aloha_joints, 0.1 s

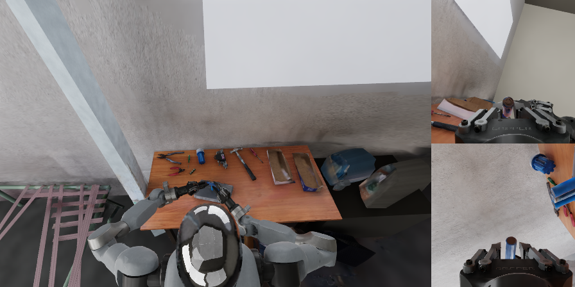R joints -44 43 -44 104 157 8 -36, 486 -22 198, 81 58 11, -17 40 -90, 29. L joints 34 -43 33 -75 -76 -15 58, 485 18 214, 19 -97 15, -94 -14 31, 18. Camera -115 -11 1256, 66 -3 -75, -5 -100 -1
[0.586, -0.751, 0.582, -1.310, -1.333, -0.255, 1.010, 0.17, -0.772, 0.744, -0.767, 1.815, 2.742, 0.139, -0.625, 0.28]

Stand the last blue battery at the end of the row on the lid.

[0.586, -0.752, 0.581, -1.309, -1.333, -0.255, 1.010, 0.00, -0.829, 0.732, -0.723, 1.832, 2.717, 0.127, -0.621, 0.30]
